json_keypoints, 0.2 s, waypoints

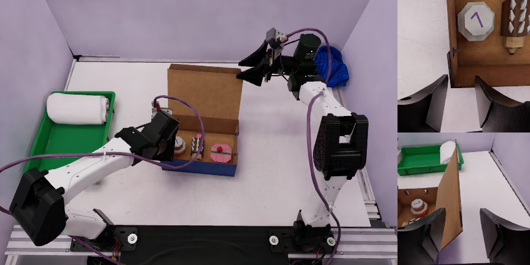R 464 -118 274, 16 99 0, 99 -16 1, 49. L 251 130 108, 56 -9 -82, -13 -99 2, 37. Camera -178 9 943, 52 1 -85, 1 -100 0
{"right": {"points": [445.2, -236.0, 273.7, 430.2, -112.1, 273.5, 498.2, -123.0, 274.4]}, "left": {"points": [183.6, 140.9, 206.8, 247.8, 101.7, 109.1, 255.0, 158.4, 107.8]}}

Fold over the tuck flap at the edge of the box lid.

{"right": {"points": [450.6, -230.3, 269.8, 432.0, -106.7, 269.8, 501.4, -116.1, 270.2]}, "left": {"points": [186.9, 144.0, 199.9, 256.9, 109.7, 104.1, 261.2, 167.5, 104.1]}}
